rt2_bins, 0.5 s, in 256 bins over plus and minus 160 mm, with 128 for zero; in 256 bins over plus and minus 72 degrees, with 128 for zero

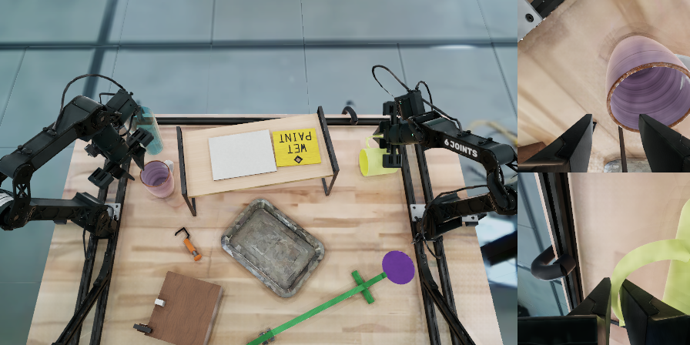R 277 -331 78, 43 33 -84, -89 0 -45, 6. L 119 345 150, -18 -19 -96, 82 -57 -4, 31. Camera -312 4 1072, 43 1 -91, 1 -100 -1

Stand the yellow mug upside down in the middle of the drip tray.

0 128 128 149 128 128 128 255 128 128 128 128 128 128 151
